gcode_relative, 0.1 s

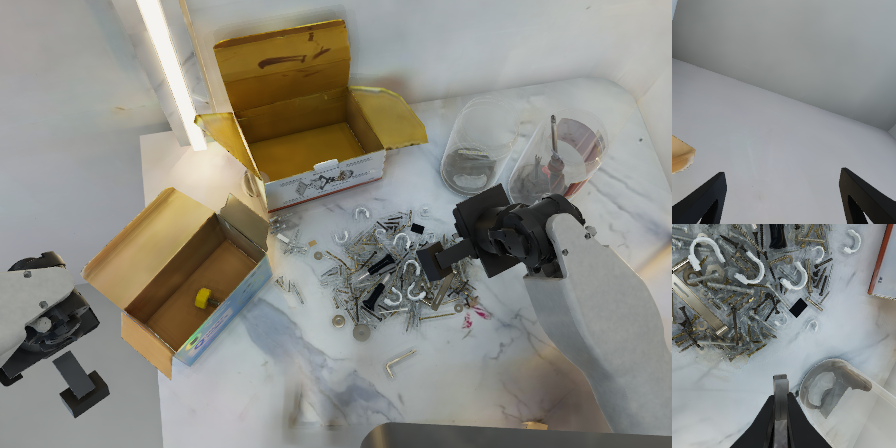R 482 -69 117, 32 21 -92, 80 46 38, 7. L 286 460 195, -2 42 -91, -68 66 32, 69. Camera 155 96 966, 36 2 -93, 6 -100 0

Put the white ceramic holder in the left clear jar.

T1 G91 G1 X7.5 Y-3.1 Z9.2 A0.1 B-0.8 C-4.0 S2.4
T2 G91 G1 X0.0 Y0.0 Z0.0 A0.0 B0.0 C0.0 S70.4
